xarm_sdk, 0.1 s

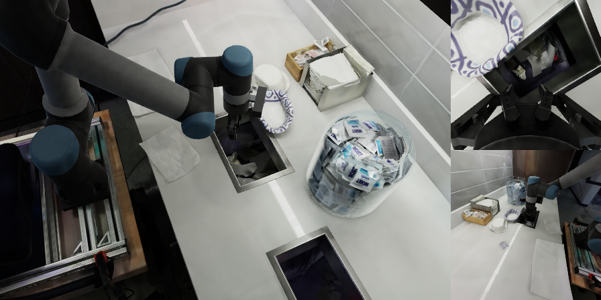R 496 -5 26, 0 0 -100, -53 -85 0, 60. Camera 264 -575 896, 17 49 -85, 94 -33 0
arm.set_servo_cartesian([495.9, -4.7, 25.6, 179.9, 0.0, -32.0])
arm.set_gripper_position(596)

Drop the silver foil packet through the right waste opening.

arm.set_servo_cartesian([496.5, -1.3, 38.9, 179.9, 0.0, -32.6])
arm.set_gripper_position(601)
